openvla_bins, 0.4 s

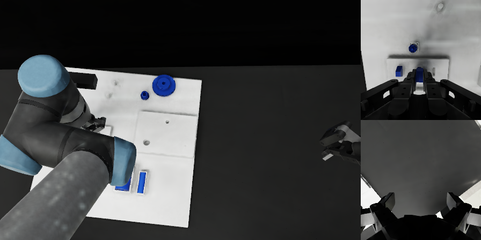R 271 82 545, 2 34 94, 77 59 -24, 85. L -232 26 851, -1 35 94, 99 10 -3, 11. Camera 848, 0 -36 -93

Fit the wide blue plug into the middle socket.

128 128 128 128 128 128 255 128 129 131 128 128 128 0
